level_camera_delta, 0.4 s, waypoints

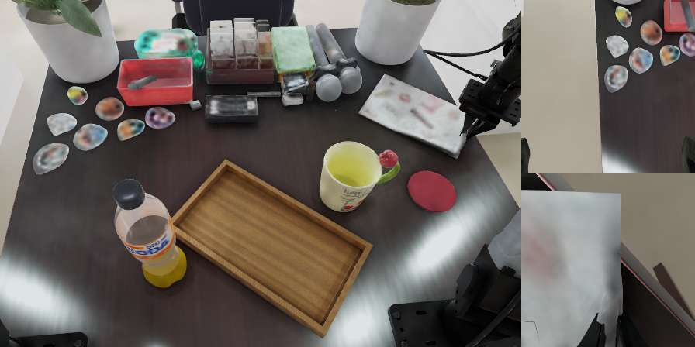R 435 545 477, -5 100 -1, 84 3 -54, 9. L -380 251 320, -5 89 46, 99 -1 11, 98. Camera 562, 3 83 56, 100 -4 0

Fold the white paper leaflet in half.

R493410502499499495491
